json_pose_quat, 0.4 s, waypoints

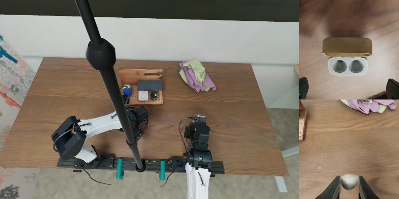R 192 -267 160, 84 -8 -54, -11 -99 -2, 18. L 148 61 80, 2 -1 -100, -53 -85 0, 83. Camera -152 -36 1001, 49 0 -87, 3 -100 1
{"right": {"position": [0.192, -0.267, 0.160], "rotation": [0.017, 0.874, -0.055, 0.482], "gripper": 0.018}, "left": {"position": [0.148, 0.061, 0.080], "rotation": [0.001, 0.960, -0.278, 0.008], "gripper": 0.083}}

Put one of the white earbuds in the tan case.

{"right": {"position": [0.191, -0.260, 0.149], "rotation": [0.011, 0.880, -0.023, 0.474], "gripper": 0.014}, "left": {"position": [0.143, 0.063, 0.076], "rotation": [0.001, 0.960, -0.278, 0.004], "gripper": 0.084}}
